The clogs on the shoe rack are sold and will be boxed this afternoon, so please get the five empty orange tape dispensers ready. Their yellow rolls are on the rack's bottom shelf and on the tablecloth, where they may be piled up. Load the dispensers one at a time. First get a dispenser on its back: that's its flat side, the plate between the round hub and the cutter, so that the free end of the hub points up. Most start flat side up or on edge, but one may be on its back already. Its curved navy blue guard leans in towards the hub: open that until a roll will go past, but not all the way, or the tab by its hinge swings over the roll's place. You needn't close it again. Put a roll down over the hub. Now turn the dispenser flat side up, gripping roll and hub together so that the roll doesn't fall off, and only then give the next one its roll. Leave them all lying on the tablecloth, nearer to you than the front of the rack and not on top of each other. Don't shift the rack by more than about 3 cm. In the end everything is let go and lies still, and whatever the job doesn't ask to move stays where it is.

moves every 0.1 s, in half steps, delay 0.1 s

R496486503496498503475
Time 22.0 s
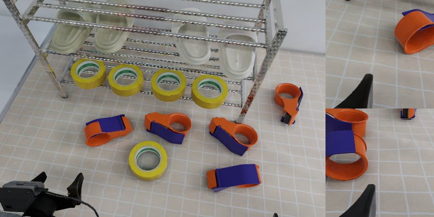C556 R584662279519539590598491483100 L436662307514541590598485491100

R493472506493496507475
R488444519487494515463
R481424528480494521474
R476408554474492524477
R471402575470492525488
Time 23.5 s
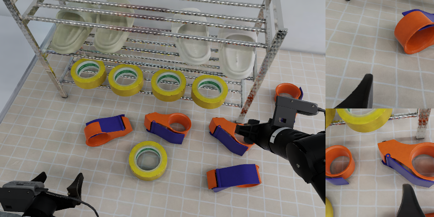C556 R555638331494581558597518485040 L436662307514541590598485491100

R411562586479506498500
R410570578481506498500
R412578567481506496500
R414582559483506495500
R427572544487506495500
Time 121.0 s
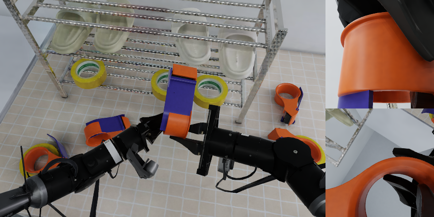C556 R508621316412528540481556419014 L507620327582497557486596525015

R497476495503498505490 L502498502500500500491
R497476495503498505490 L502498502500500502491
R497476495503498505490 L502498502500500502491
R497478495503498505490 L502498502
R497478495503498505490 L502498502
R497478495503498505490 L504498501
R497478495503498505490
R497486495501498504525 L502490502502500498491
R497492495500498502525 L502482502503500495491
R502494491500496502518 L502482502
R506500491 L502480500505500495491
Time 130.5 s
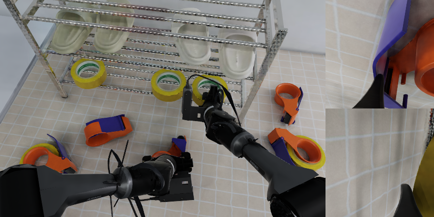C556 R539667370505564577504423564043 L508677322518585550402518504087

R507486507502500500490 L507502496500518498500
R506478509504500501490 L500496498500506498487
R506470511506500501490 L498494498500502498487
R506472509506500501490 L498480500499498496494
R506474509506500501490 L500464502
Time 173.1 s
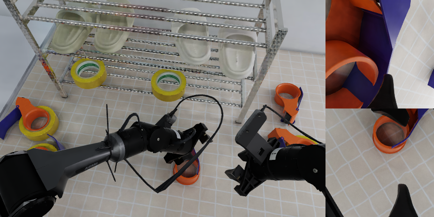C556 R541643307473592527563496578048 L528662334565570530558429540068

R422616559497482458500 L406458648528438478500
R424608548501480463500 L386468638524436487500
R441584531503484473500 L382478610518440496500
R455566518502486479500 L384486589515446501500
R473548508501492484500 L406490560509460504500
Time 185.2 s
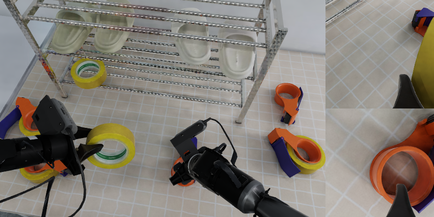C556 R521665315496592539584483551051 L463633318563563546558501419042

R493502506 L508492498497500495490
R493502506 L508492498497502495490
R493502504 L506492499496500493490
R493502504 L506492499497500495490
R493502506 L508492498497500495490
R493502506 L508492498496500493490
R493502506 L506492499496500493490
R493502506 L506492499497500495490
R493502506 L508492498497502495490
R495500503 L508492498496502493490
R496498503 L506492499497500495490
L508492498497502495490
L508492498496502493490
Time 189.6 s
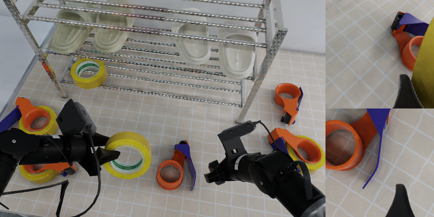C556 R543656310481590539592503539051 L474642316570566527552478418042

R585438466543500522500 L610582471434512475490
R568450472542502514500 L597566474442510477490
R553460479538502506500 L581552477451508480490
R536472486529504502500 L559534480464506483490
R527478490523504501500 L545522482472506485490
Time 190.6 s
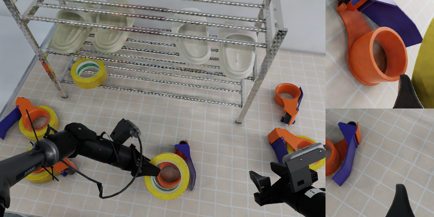C556 R561644303473569567593500537051 L497661311580559491540435436042

R502496500 L511490492493504493490
R502496500 L510490490493504493490
R502496500 L510490490493504493490
R502496500 L510492488493504493490
R502496500 L510492488493504493490
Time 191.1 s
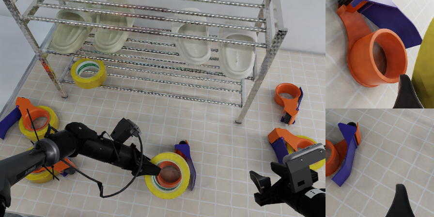C556 R562644303473568568593500537051 L497661311580559491540435435042

R502496500 L510492488493504493490
L510492488493504493490
L510492488493504493490
L508492490494502493490
L505494495497502495490
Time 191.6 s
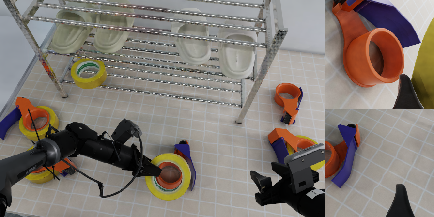C556 R562643303472568568593501537051 L498661310581557489538433437042

L502496498
hold
hold
hold
L499510504500500502490
L498522511503500504490
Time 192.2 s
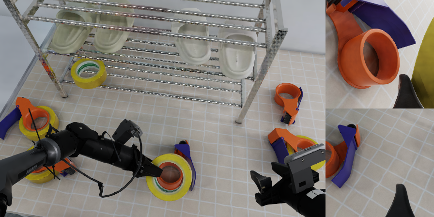C556 R562643303473567568593500537051 L499660310582556488537432437042

L497532517507502507490
L497536523510502508490
L496540519507500507490
L494542509505498505490
L495536505
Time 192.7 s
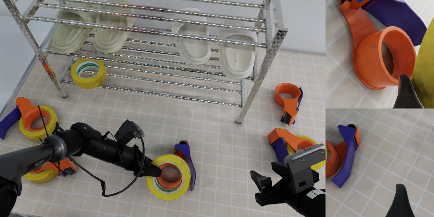C556 R562643303473567568593500537051 L498666312580559488538435434042

L495532503
L498524509
L501516516
L502510518
L502504520
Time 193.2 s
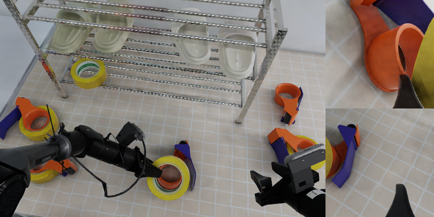C556 R562643303473567568593500537051 L499671313580559488538435434042

L502502520498498500490
L502502518
L501506516488492502490
L500506512480486504490
L498510511475480505490
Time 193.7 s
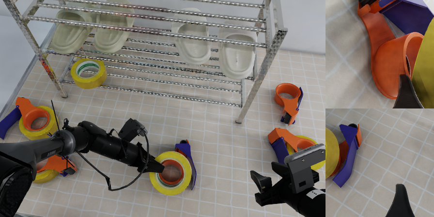C556 R562643303473567568593500537051 L500672317580559488540434436042

L498512511470476504490
L495516507466474505490
L493520507465472507490
L493520506465472507490
L493520504465472507490
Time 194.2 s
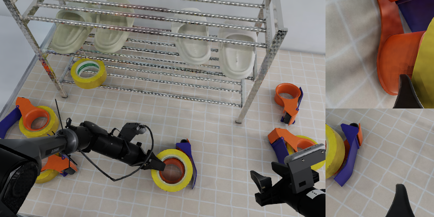C556 R562643303473567568593500537051 L500674317580559488551423462042

L492520502467472507490
L492522500467474507490
L491522498471476506490
L491522498473478506490
L491516498483486506490
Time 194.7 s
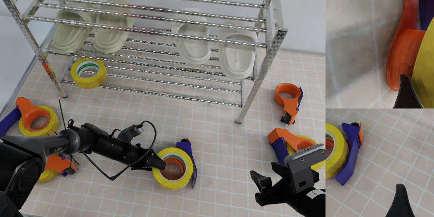C556 R562643303473567568593500537051 L500677318580559488557419487042

L491510496491492504490
L491508498496496503490
L491508498
L485504495499498504520
L476502493499500506520
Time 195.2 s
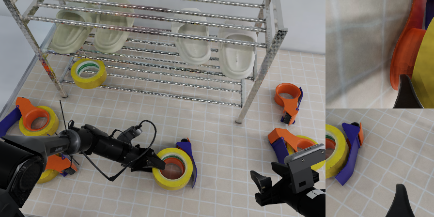C556 R562643303473567568593500537051 L500678317580559488558419491043

L466500495497500507516
L458500492498500509500
L462498496504502511500
L469498498511504516500
L477498499523508524494
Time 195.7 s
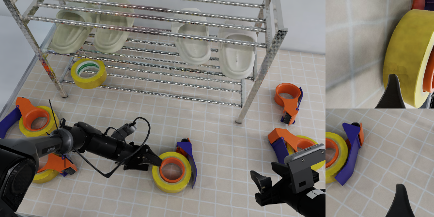C556 R562643303473567568593500537051 L495675318579561490560421490060

L480502504531510530494
L490504510543512538500
L497504513551514540500
L502502518556514544500
L504500522560514543500
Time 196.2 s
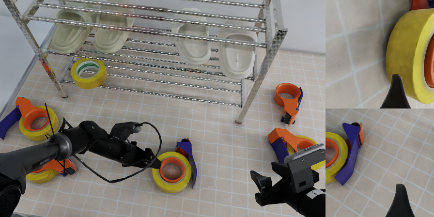C556 R562643303473567568593500537051 L495674318563577500572441464055

L507496525559512539500
L508492527558512535500
L510488529555510529500
L514486528550510524500
L515486523545510521500
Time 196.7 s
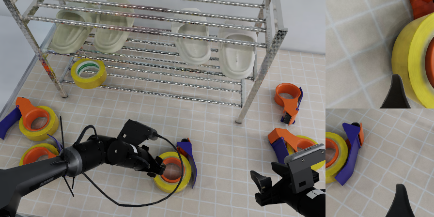C556 R562643303473567568593500537051 L498674319543588521577476441055

L517488521541510518500
L514490520535508513500
L512490518529508510500
L513492516522506506500
L515494511519506504500
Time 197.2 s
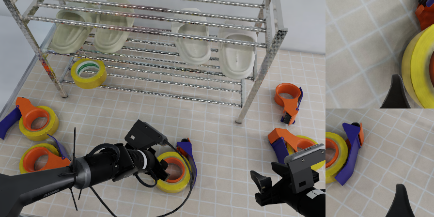C556 R562643303473567568593500537051 L499673321534587537576498435055

L512496510515506503500
L510496508511506502500
L509496506508506500500
L509498504506504499500
L509498504505504497500
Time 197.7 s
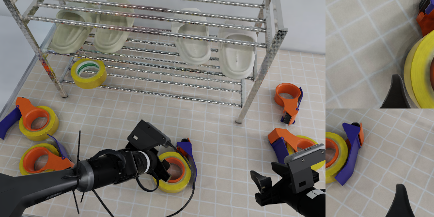C556 R562643303473567568593500537051 L499672322532586540576503435055

L509498504505504497500
L509498504504506499500
L509500502504506499500
L509500502504506499500
L507500503504504497500
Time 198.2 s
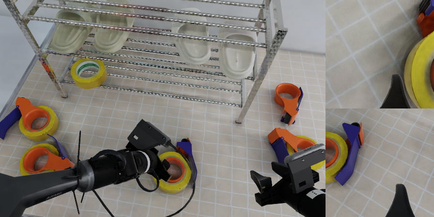C556 R562643303473567568593500537051 L499672322532586541576503435055

L507500503504504497500
L509500502504504497500
L509500502504504497500
L507500503504504497500
L507500503504504497500
R509504504501502494500 L516510507505506497500
R520508510504504489500 L521520512507508494500
R541510522510508478500 L526532515507510493500
R557512531514510467500 L526538515507510493500
R570504543522510457500 L519538510505508495500
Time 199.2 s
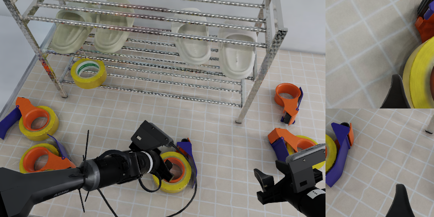C556 R567644306482566573594489533051 L502676324534584541574503433055

R575496548528508449500 L514536507504506497500
R564484552534502446500 L509528504502506498500
R552476553536496446500 L509524502501506496500
R527466550539488449500 L506518501499506496460
R508460547539482451500 L506516499499506496460
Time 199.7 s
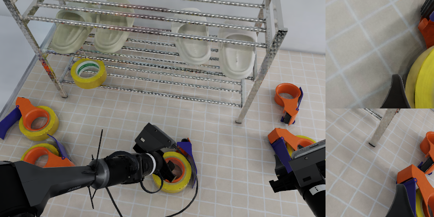C556 R580640315505548587584451523051 L504681325535584542574503433040

R482458541539472453500 L505512497502506498461
R463458536540466455500 L502512498500504498471
R436464526537456464500 L503512495500504498470
R418468517534450468500 L503512495500506500470
R402478502531446473500 L508494498502506498490
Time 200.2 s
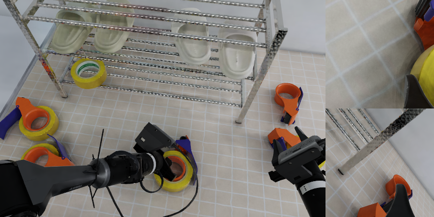C556 R573632322494522597559422522051 L504681326535583542574503433031

R396484493528444478500 L511478504505506495490
R391494478523442483500 L514460507507504493490
R387502468518440486500 L517444511506502491490
R401508463512446491500 L521414512507502484490
R419512464507456494500 L529388512506502478490
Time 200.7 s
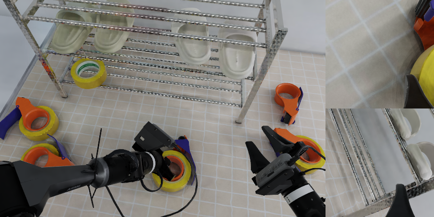C556 R553629318459508591538411525051 L503678326533585542574504433031

R441512469504466497500 L532386506492496473490
R456514476500476498500 L531392500479490468490
R468512484498482500500 L532418497468482464490
R477512488496486501500 L534436497461478461490
R484512493496492501500 L537446501459476459490
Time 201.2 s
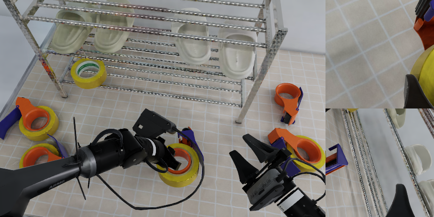C556 R545629313444506583532410528051 L507664323542586527579480442031

R489512496496494501500 L538448504459474458490
R494510499 L538450504457472458490
R494508501 L536450505457472460490
R494508501 L536450505457472462490
R496508501 L534452505455472462490
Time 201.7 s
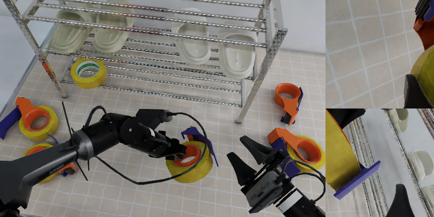C556 R544630312443506582532410529051 L513657319559580505578444472031

R496508501 L532454506455470462490
R494508501 L530456506453468463490
R496508501 L529456504454470465490
R496508501 L529456502452470465490
R496508503 L527458501450470465490
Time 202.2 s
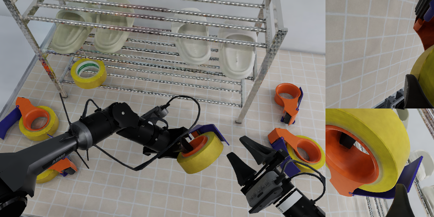C556 R544630312443506582532410529051 L519651318577564493564424510031

R496508501 L524462499450472467490
R496508501 L518468500457476472490
R496508501 L515472503467480476490
R496508501 L509476504476484482490
R496508501 L505480505483488487490
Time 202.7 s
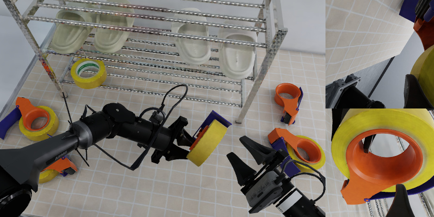C556 R544630312443506582532410529051 L524646317588546489546421541031

R496506501 L503486505488490490490
R498504500 L501488506493492493490
R498504500 L499492504495494497490
L499492504
L497496505
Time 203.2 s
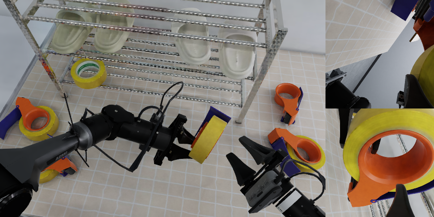C556 R543630312442507581532410530051 L525645317590543490542423548031

L495498507502496500490
L495496507
L497496507
L498494509
L497494507
L497494507
L498494509
L498494509
L497494507
L497494507
L498494509
L498494509
L497494507
L497494507
R494494511498502500500 L498494509
R488486523496502499500 L498494509
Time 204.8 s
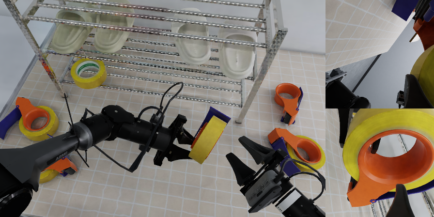C556 R543631312442507581532410531051 L524645317590543490542423548031

R480478541494504499500 L497494507
R477474556492508500500 L498494509
R476480554494508499500 L498494509
R477488548496508499500 L498494509
R481494537500506498500 L497494507
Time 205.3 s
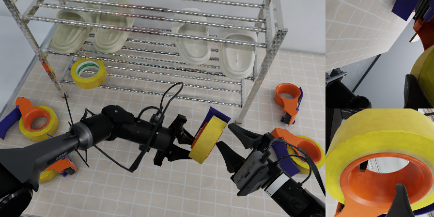C556 R536627321442511581533412535051 L524645317590543490542423548031

R484496530 L497494507
R489496525 L497494507
R490494520 L497494507
R497494515502504498460 L497494507
R500494510501504496460 L497494507
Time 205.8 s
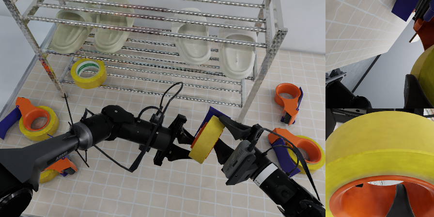C556 R533628324443511581532412534036 L524645318590543490542423548031

R504494507502502498464 L499494504
R501498504499502496471 L499494504
R503498504499502496471 L499494504
R503496504499502496471 L499494504
R503498504 L501494504
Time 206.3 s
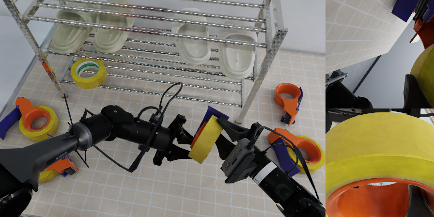C556 R533627325443511582533412534030 L524646317590543490542423547031

R503498504 L501494504
R503498504 L501494504
R503498504 L501494504
R501488504504502499490 L499502504500498502525
R501478504506502501490 L496510503501498504525
R498470502509500502473 L490516502499500506518
R498452502514498507473 L485528499498502509500
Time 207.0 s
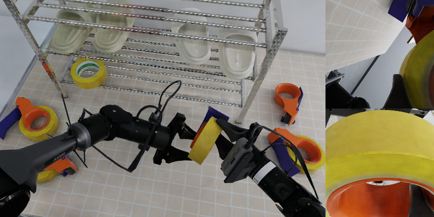C556 R533629325444513582531412536028 L524644318590542492541422547054

R497444496516496509473 L472530502496504511500
R499440494519496510490 L460528502496504511500
R506444491517496511490 L448522505496506511500
R514448487517496511490 L440516504496506509500
R516470501512502498490 L432514496518514517496
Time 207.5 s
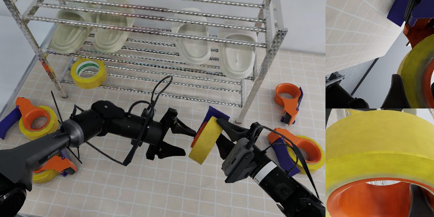C556 R534628325444512582531411534028 L517643322590543493541422548054

R513490516505508485490 L426516489537522523500
R518518527498514462490 L419516484557528531500
R526542537491518445490 L413520483565532536500
R534554534486518433490 L409520486567532537500
R541558528483516428490 L408522488567532537500
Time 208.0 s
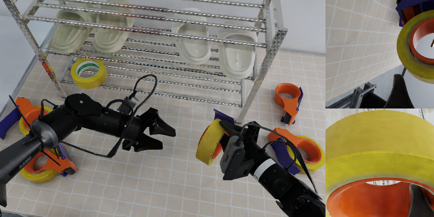C556 R539639329457534584507409541028 L502638322583556501556418509051

R546550515480512424490 L406520491569530537500
R549544508478510423490 L406520491569530537500
R554540493474504422490 L407518493569530539500
R556540482470502423490 L407518495567530539500
R558542466462500426490 L407518497567528537500
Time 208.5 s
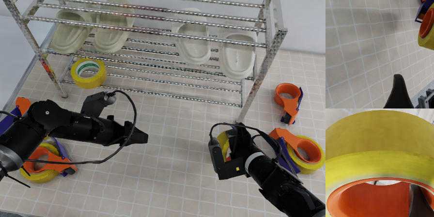C556 R549653329488565575468426559028 L486635320573566517567435463051

R560544455459500429490 L407518495567530537500
R560540445455496432490 L411516492565530536500
R558538437452496434490 L414514491563528536500
R551536438456496446490 L429514492552524532500
R545538442460496453490 L442516494542522526500
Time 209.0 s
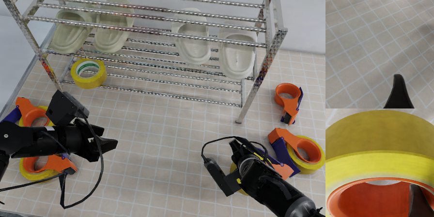C556 R560666317524584549442471576028 L469633319564566539566478428051

R534536458471496467490 L460518494526516519500
R527536472478496474490 L474520495515512513500
R518536480486496482490 L485520495506506509500
R513534485491496488490 L489522496499504506500
R512528489494498491490 L493522495497502505500
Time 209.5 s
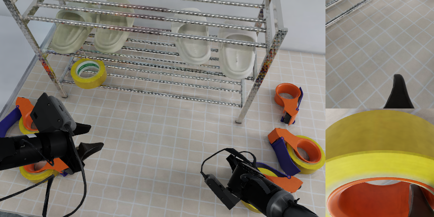C556 R565676309539586533438498578028 L462631319562562548560501420051

R507524494497498495490 L495524495493502504500
R505518495497496496490 L495524497492502502500
R505514495 L495524497490502502500
R504508497497496496490 L497524496490502502500
R503508495497496496490 L497526496490502502500
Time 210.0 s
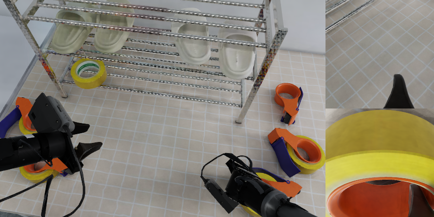C556 R566680308539586532439498579028 L462631319562562549560503420051

R503506495495496497528 L495526497490500502500
R503506495495496497528 L495524497490500502500
R504506497497496496522 L495526497490500502500
R502504498 L497526496490500502500
R502500498 L497524496490500502500
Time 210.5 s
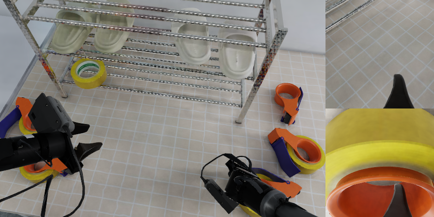C556 R566680308540586532438499579054 L461631319562562549560503420051

R502496498 L498524498490500502500
R504478501500502500500 L497524496490502502500
R505458503503506504500 L495524497490500502500
R515432515507522513500 L495524497490500502500
R528416527511538522500 L498524498490500502500
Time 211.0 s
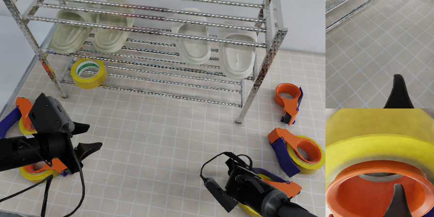C556 R565676309538587532441496581054 L462631319562562549560503420051

R549430547515554534488 L497524496490502502500
R562450561518562539488 L497524496491502504500
R571464569521564541494 L497524496490500502500
R572470573523564540500 L496524499490500502500
R569472576525564542500 L496524499491500504500
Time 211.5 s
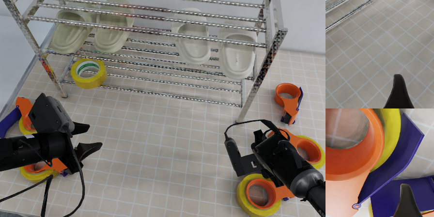C556 R578665322529591529484475595043 L462631319562562548560503420051

R569470578525566544500 L495524497491500504500
R566472582528566545500 L495524497490500502500
R565472587528566545500 L497524496490502502500
R559478598528564545500 L497524496490502502500
R554482605528564547500 L497524496490500502500
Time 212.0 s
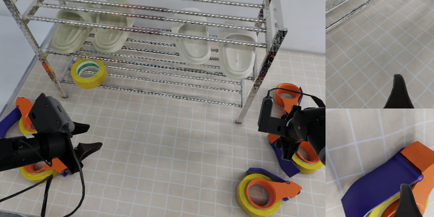C556 R592661339516592535538462584043 L462631319562562548560503420051

R549488617529564549500 L496524499490500502500
R546492623529564549500 L496524499493500504500
R542494626529562549500 L495524497493502504500
R540496626529562549500 L497524496490500502500
R534498617526558548500 L497524496490502502500
